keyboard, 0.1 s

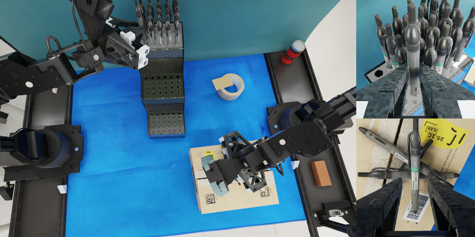R 155 586 36, -13 99 -6, -42 0 91, 26. L -88 375 335, 56 36 75, 80 1 -61, 8. Camera 779, 0 96 29, 100 0 0

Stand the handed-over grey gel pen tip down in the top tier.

R> a2 f2 s1 L> f3 x8
